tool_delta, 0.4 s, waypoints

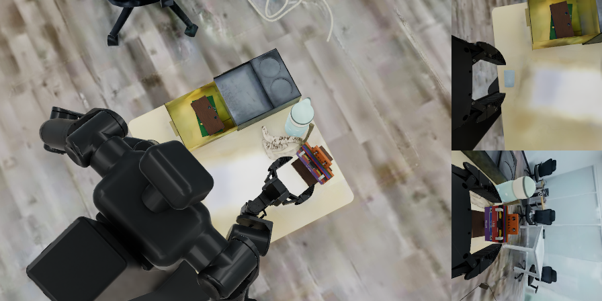R 258 1816 302, 75 32 58, 61 0 -79, 105. L -181 1899 251, 8 100 3, 34 0 -94, 79. Camera 1981, 0 98 20, 100 0 0

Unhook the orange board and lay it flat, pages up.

R512501575499514500500 L500500500500500500501
